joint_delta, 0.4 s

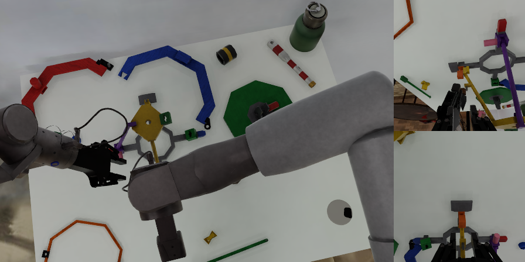R joints 102 -1 -116 -97 -2 7 65, 342 75 88, 26 0 -96, 1 100 0, 24. L joints -115 53 127 -100 128 -14 60, 365 148 160, -12 -50 -86, 98 -17 -3, 26. Camera 156 33 960, 31 -6 -95, -21 -98 0

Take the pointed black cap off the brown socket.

R527533520463523495515521 L500500500500500500500501
